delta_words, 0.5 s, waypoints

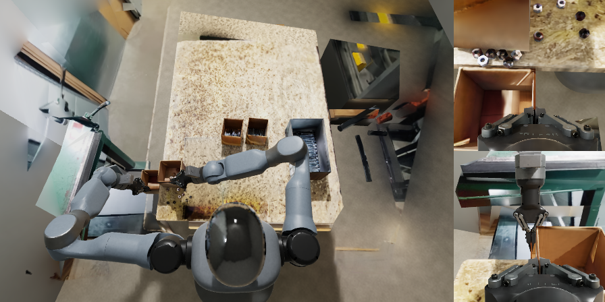R -311 1170 304, -80 60 1, 1 0 100, 3. L -453 1310 294, 42 91 0, 0 0 -100, 3. Camera 1281, -2 93 37, 100 2 0

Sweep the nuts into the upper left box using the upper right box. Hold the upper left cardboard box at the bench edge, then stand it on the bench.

R left 34 near 1 tipaway 0 close 3 L right 1 away 1 tipaway 0 close 3
